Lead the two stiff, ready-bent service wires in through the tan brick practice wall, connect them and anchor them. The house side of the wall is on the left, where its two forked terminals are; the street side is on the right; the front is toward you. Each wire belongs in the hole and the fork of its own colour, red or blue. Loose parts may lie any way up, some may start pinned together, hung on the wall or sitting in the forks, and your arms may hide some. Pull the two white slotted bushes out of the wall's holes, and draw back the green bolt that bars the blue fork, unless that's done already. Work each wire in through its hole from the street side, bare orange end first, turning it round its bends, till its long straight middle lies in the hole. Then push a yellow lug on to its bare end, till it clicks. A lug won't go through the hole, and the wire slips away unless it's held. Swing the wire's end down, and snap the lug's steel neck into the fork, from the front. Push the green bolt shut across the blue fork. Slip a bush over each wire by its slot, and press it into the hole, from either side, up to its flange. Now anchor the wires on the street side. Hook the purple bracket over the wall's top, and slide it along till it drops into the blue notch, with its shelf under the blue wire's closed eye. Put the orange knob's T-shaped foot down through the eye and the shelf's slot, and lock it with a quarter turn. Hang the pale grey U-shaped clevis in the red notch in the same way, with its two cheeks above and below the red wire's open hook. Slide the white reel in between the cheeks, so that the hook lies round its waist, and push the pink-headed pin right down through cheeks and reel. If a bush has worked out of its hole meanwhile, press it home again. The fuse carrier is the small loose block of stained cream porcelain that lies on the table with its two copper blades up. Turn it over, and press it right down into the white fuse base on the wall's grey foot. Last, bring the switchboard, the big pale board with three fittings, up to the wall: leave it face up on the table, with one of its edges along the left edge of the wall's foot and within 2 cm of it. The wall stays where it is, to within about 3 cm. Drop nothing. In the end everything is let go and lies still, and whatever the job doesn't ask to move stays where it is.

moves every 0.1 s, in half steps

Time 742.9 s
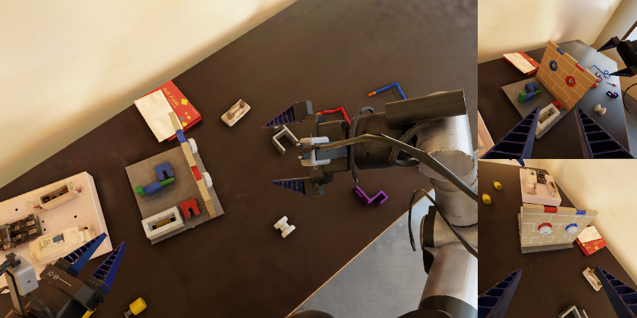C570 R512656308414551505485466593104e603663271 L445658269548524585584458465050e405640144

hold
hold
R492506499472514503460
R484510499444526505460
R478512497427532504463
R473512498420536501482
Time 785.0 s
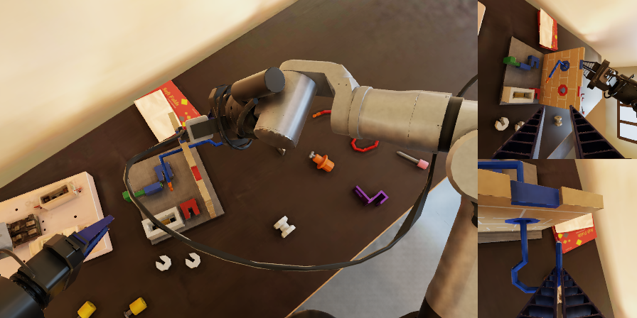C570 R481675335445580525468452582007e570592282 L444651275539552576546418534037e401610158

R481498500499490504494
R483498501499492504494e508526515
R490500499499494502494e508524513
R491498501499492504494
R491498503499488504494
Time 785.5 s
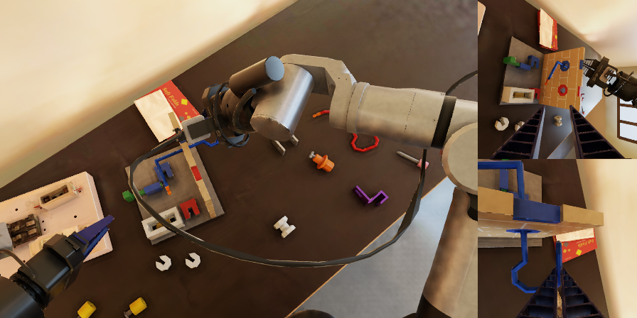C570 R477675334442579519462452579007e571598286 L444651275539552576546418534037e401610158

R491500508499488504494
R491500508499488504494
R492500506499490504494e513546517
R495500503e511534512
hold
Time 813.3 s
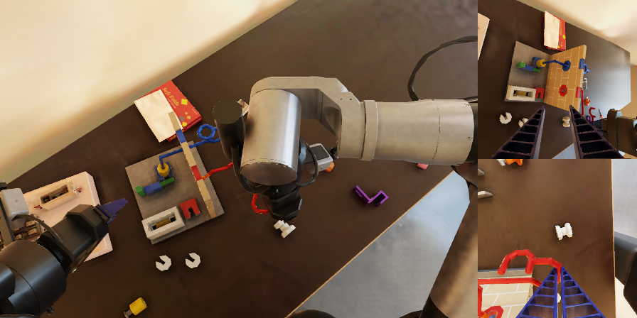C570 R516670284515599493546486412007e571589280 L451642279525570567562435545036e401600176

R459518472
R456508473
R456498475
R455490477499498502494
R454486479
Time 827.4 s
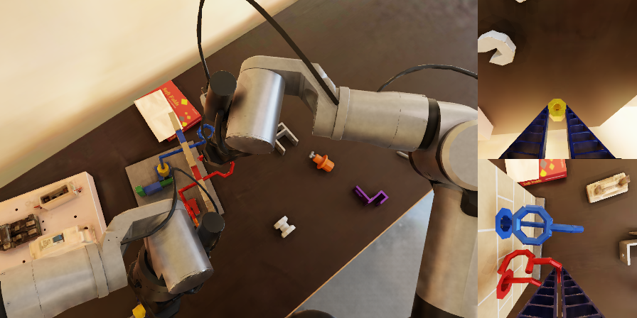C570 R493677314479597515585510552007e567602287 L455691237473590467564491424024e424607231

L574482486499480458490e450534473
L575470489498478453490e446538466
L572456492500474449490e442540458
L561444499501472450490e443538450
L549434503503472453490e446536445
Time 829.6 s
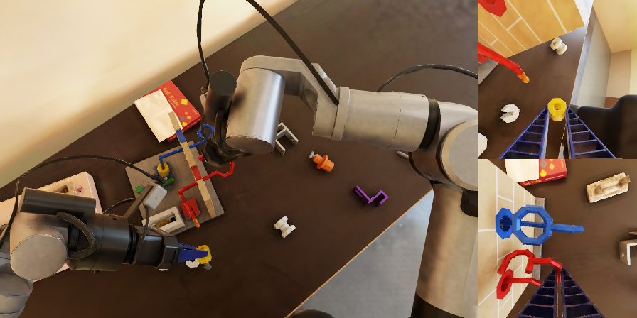C570 R493677314479597515585510552007e567602287 L484676267580559507558424471024e402645207

L496552570496468480490e515568486
L496522526499488491490e508528494
L500502506
hold
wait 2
L496498505
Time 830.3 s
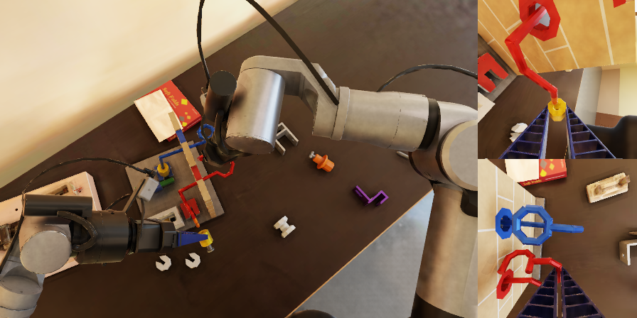C570 R493677314479597515585510552007e567602287 L483681273583554514556420478024e404653206

L491498510
L489494515
L490490518
L493488517
L493488517
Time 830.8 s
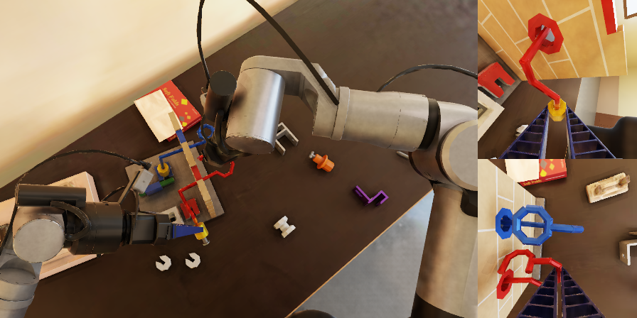C570 R493677314479597515585510552007e567602287 L481679277583554514556420478024e405652208

L490488518
L491488516
L494494511
L496494511
L496492513
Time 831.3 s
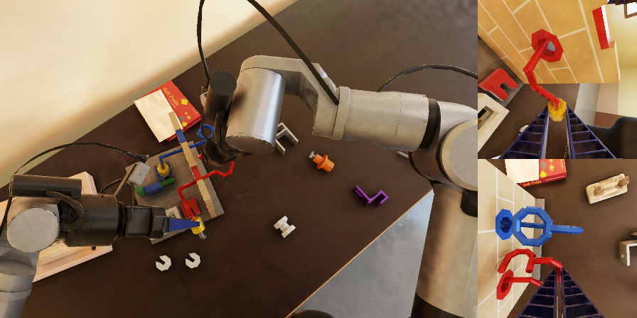C570 R493677314479596516585510552007e567602287 L479677279583554513556420478024e406651211

L495490515
L496492513
L499494510
L500496506
L500496506
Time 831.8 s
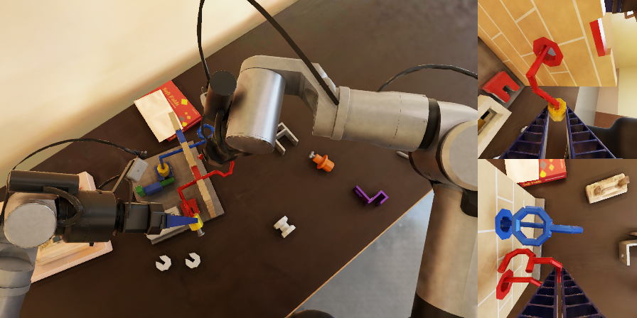C570 R493677314479597516585510552007e567602287 L478676280583554513556420478024e406650212

L500496506
L501498503
L504500499
L505502497
hold
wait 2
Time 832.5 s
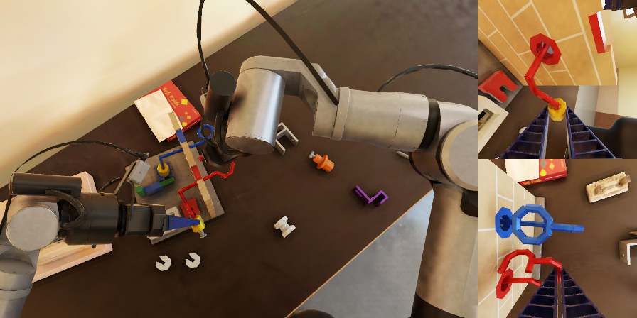C570 R493677314479597515585510552007e567602287 L479677280583554514556420477024e406650211

hold
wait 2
R500500500500500500516
R500500500500500500516
R502500501500500500512
hold
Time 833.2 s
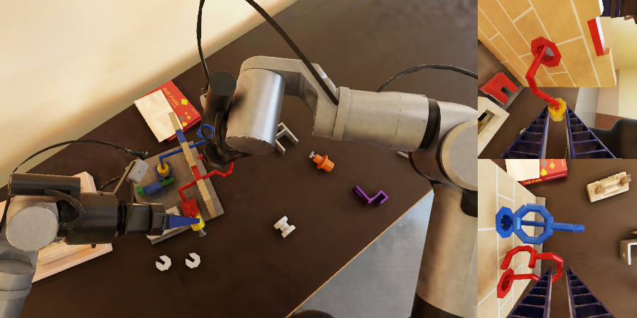C570 R493677314479597515585510552021e568601287 L479676280583554515556420477024e406650211

hold
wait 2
R508468496
R513436492
R516422490502498507500 L500502500
R520428492502496513500
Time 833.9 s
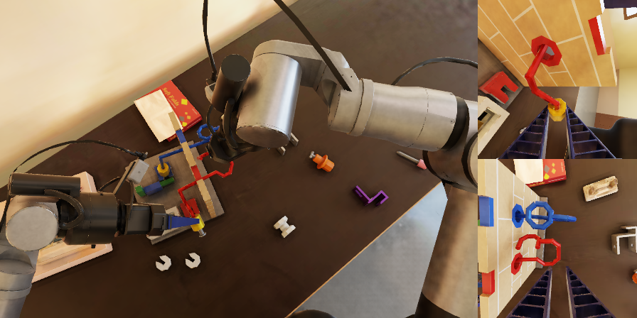C570 R497665312476596515584513552022e575598284 L479676280583554514556420478024e406651211

R531450489505490535500 L501514498517506507490
R538466487507486555500 L501524498533510515490
R549480484506486559500 L497524501537510514490
R543480483508486559500 L494522506538512512490
R540484486507488551500 L492522510539512510490
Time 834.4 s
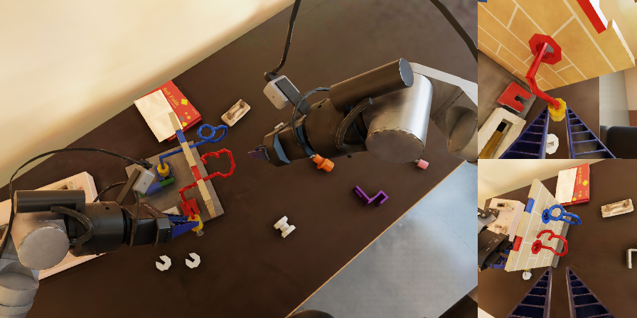C570 R506656309431571515561546565022e609603271 L478683281578558524561438451024e404653205

R535488488503492543500 L494520511537510510490
R520496496501496523500 L495518509534500513490
R512506502 L496516507535490516490
L499512502534484517490
L503512499532482517490
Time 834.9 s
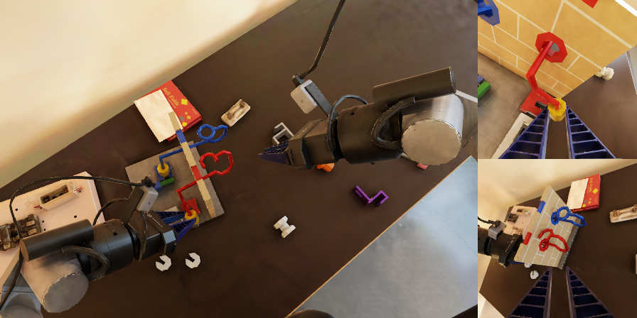C570 R510654308421560513551554567022e617605263 L475687285566557548573466440024e401655195

L505510497532484517490
L506514496530482516490
L507508498528486517490
L508506501525490519490
L510500501515496511490
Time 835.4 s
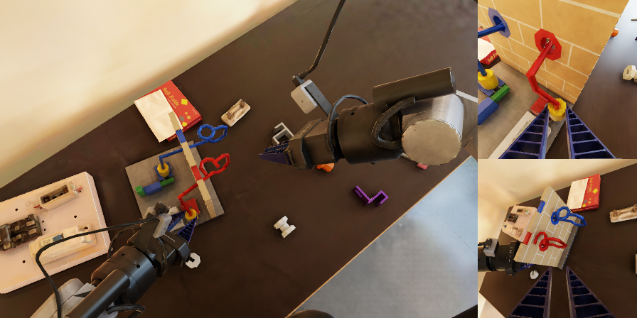C570 R510654308421560513551554567022e617605263 L475690286548552571584494447024e402659185

L507500498
L504498499
L504498499
L504498499
L504498499
L504498499
L504498501
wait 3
L499502502502502501490
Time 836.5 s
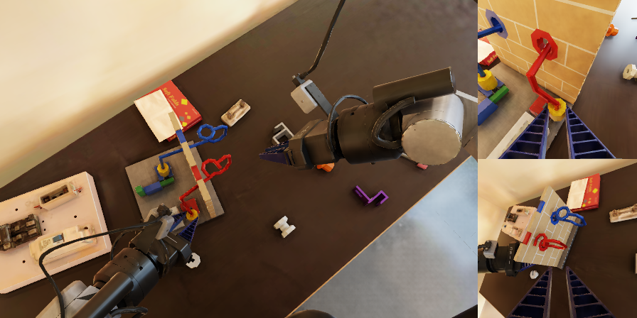C570 R510655308421560513551554567022e617605263 L475690286549551571584495446024e402660186

L499506504503504503490
L494506511503518503490
L491502516503528503490
L479502519503516503490
L483500520503510503490
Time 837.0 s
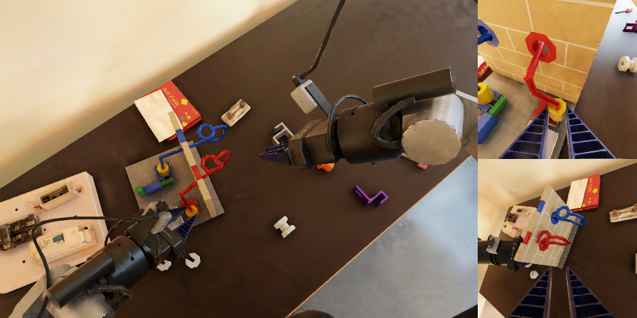C570 R510655308421560513551554567022e617605263 L475691288559550563574499433024e400654188

L490500511501514503490
L489500513501514503490
L489500515502512501490
L487500515502510501490
L490500511
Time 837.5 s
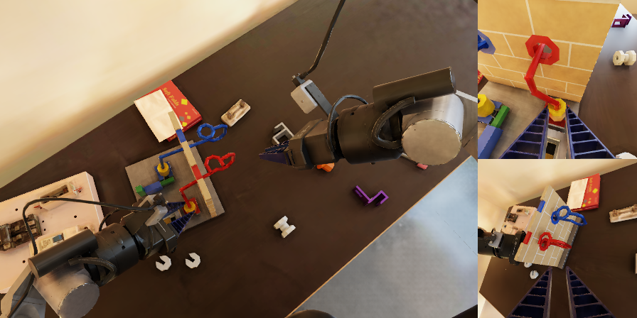C570 R510654308421560513551554567022e617605263 L474691290566550556565500424024e400654191

L492500504
L495500503
L495500503
L495500503
L498500499
L501500496
hold
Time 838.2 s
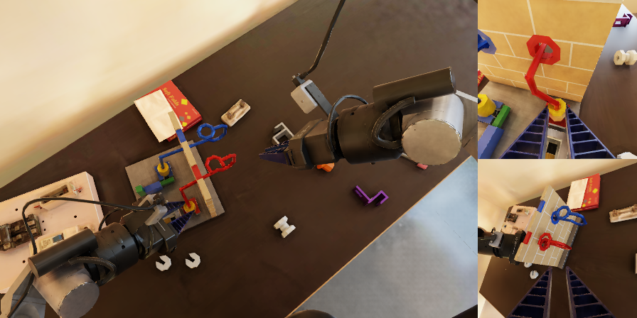C570 R510654308421560513551554567022e617605263 L474691290566550557565500424024e400654192

hold
hold
hold
L498500499500500500529
L498500499500500500529
L498500499500500500523
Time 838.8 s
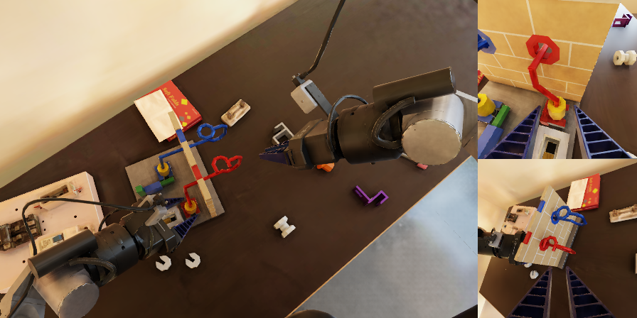C570 R510654308421560513551554567022e617605263 L474691290566550557565500424049e400653191

L500500500500500500505
hold
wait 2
L482486484
L462472469
L461472466499508508500
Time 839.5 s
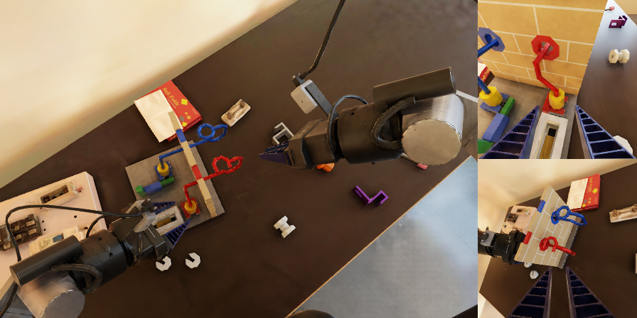C570 R510654308421560513551554567022e617605263 L469687286566550555564500423052e398650188

L473478466499516516500
L488486471498530531500
L501494471498544546500
L509494473497550547500
L511496474497552549500
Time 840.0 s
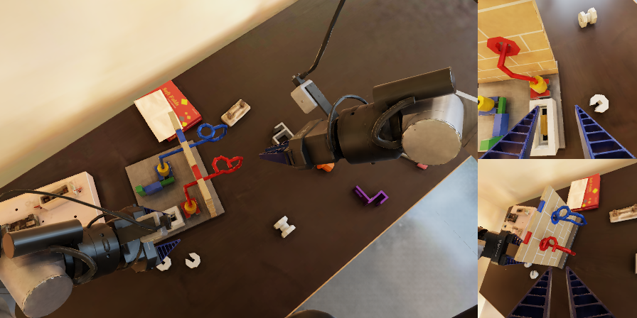C570 R510654308421560513551554567022e617605263 L467686277559575531530515406052e399641198

L511498474499552550500
L514500471499552550500
L517506468497552549500
L521508467497554547500
L524510464497556549500
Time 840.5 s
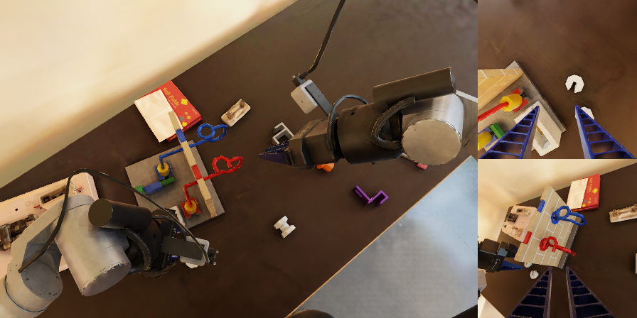C570 R510654308421560513551554567022e617605263 L471687268528596506475513404052e408633219

L528512461497556549500
L523512468497548541500
L517512472497540535500e554452549
L509506484498522518500e530460524
L501500496500506506500
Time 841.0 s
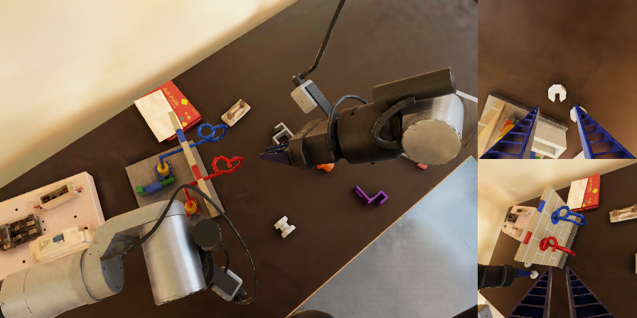C570 R510654308421560513551554567022e617605263 L475689261500600500444500417052e420625233

hold
hold
hold
L500520500
L500536500
L501542496
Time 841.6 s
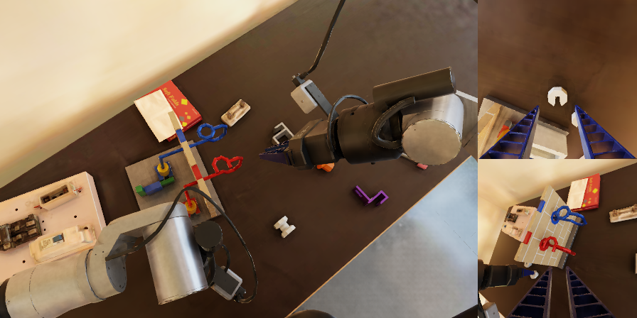C570 R510654308421560513551554567022e617605263 L475694262500600500444500417052e420626233

L501538496500502500500e499494497
L501536496e499490497
L496530501
L498516499
L501506498
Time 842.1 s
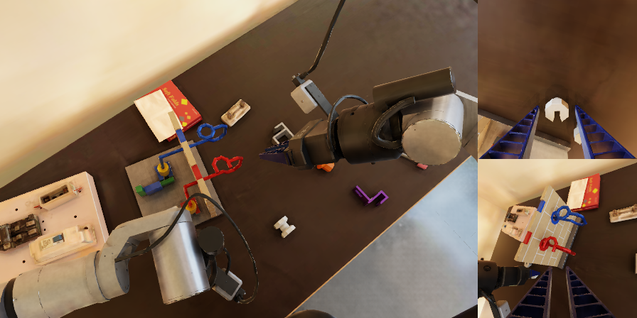C570 R510654308421560513551554567022e617605263 L475701262499600500443500418052e419627233

hold
hold
L503502499500500500460
L503502499500500500460
L501500498498500499463
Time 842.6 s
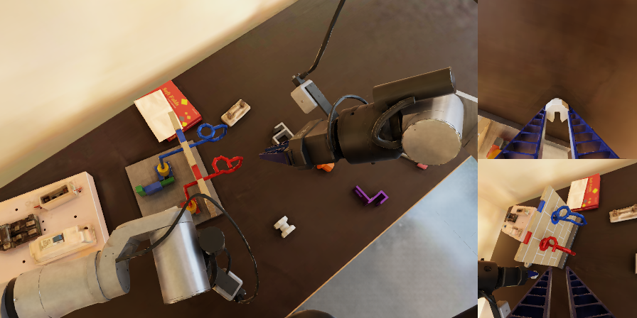C570 R510654308421560513551554567022e617605263 L475701262499600500443500418029e420627233

L500500500500500500471
L500500500500500500471
L500500500500500500471
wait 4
L500474500
L500446500
L503446509502492492490
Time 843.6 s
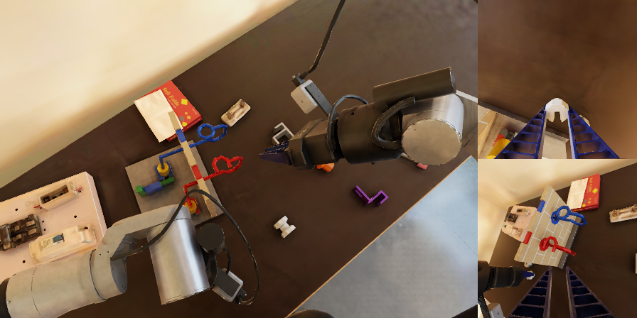C570 R510654308421560513551554567022e617605263 L476695261501600499444499417030e419625232

L507460511503486484490
L516480516504468468490
L522494522504452455490e448518447
L523500520501448452490e446526438
L523498520501448452490
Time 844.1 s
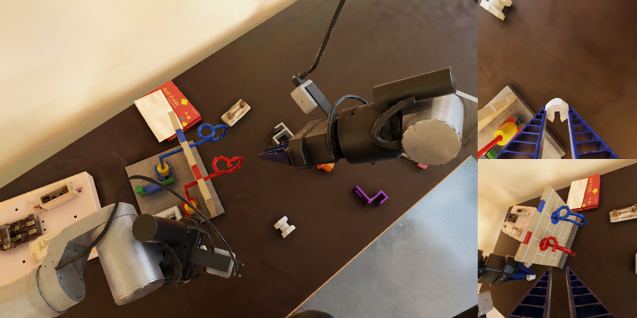C570 R510654308421560513551554567022e617605263 L481691266534594508481515403030e409627220

L524500518501448450490
L522500518503450451490
L522500518503450453490
L524498518501448452490
L524500518501450450490
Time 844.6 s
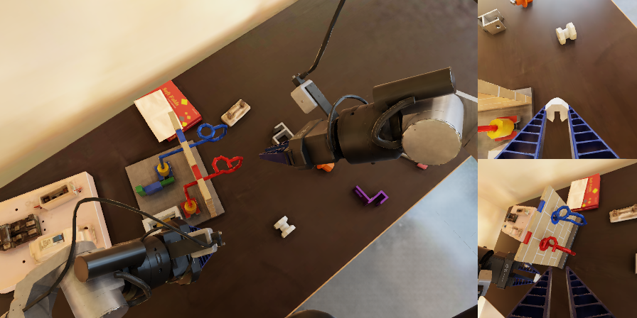C570 R510654308421560513551554567022e617605263 L488690272563570535536514408030e399637203

L522500516503450451490
L520500511501456458490
L521500507500464462490
L513498504500482479490
L508500494500498494490
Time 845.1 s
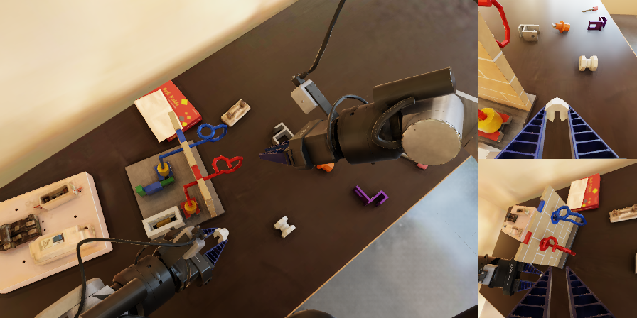C570 R510654308421560513551554567022e617605263 L492691275566550556565499424029e398647192

L502496501
hold
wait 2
L500516500
L500536500
L499542497497498501490
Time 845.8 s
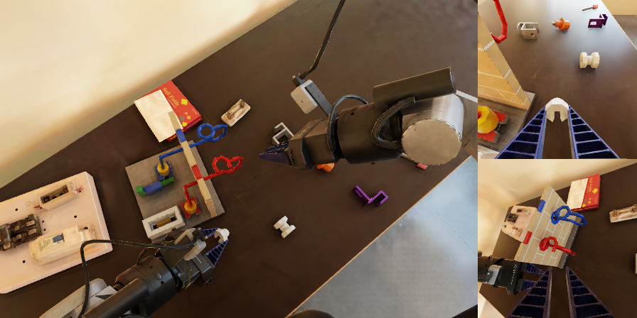C570 R510654308421560513551554567022e617605263 L492694276566549556565500424029e399649191

L499534497
L501526498
L501522498
L501512498
L500506500
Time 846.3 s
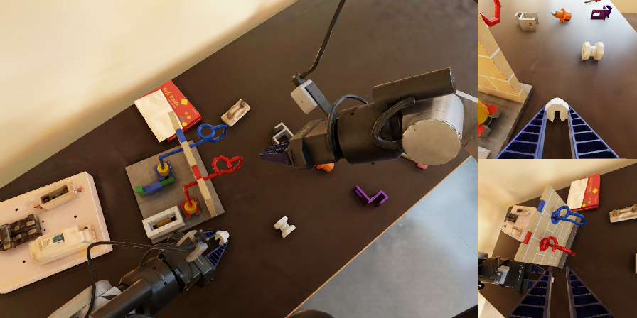C570 R510654308421560513551554567022e617605263 L491699275566550556565499424029e399652190

hold
hold
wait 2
R500500500499500502508 L501500498500500500523
R500500500499500502508 L500500500500500500523
L500500500500500500519
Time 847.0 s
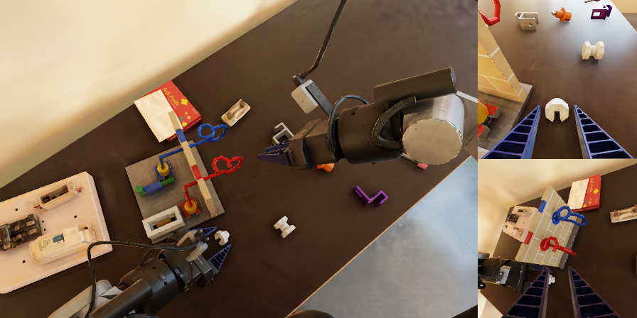C570 R510654308420559513551554567029e617605263 L492700275566550556565499424050e399652190

hold
hold
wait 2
R492510512508496496500 L485488487
R483518526517490493500 L469476473
R473528538525484489500 L466474474496500507500
